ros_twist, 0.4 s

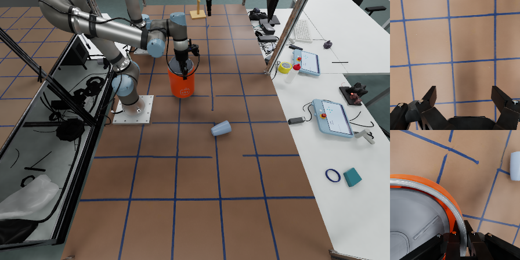R 359 -293 218, 6 -22 -97, 29 -93 23, 10. L 532 207 347, 13 -1 -99, -6 -100 1, 89. Camera 418 -1071 911, 0 50 -87, 100 -1 0

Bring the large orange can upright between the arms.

right_twist: {linear: {x: 0.017, y: 0.057, z: -0.027}, angular: {x: -0.01, y: -0.01, z: -0.26}}
right_gripper: {position: 0.000}
left_twist: {linear: {x: 0.000, y: 0.000, z: 0.000}, angular: {x: 0.00, y: 0.00, z: 0.00}}
left_gripper: {position: 0.089}
